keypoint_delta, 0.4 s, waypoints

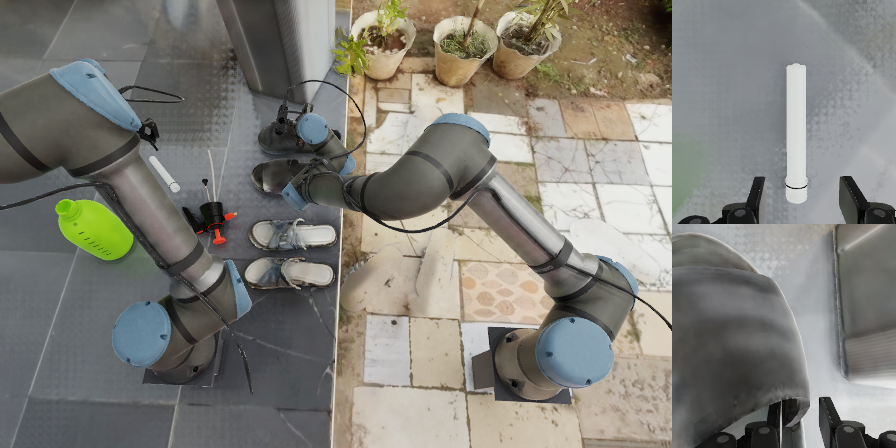R -149 1057 855, -22 72 66, 27 -60 75, 28. L -606 990 708, 1 100 -1, 76 0 65, 51. Camera 1269, -3 91 42, 100 3 0

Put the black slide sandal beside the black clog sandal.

R517440449499503497502498503 L500500500504500503497500497
